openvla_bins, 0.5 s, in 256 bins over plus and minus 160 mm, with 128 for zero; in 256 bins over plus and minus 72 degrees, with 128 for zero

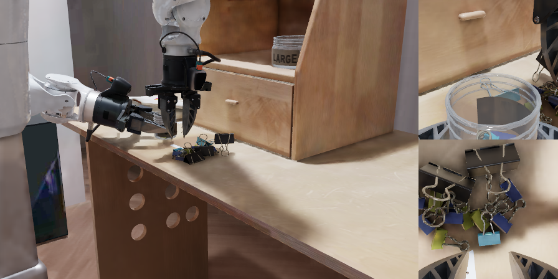R -67 -12 1003, 0 96 29, -83 16 -54, 29. L -101 -27 1075, 96 26 -1, -9 29 -95, 50. Camera 323, -1 -96 -29

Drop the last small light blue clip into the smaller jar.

127 137 131 128 120 124 81 128 128 128 128 128 128 26
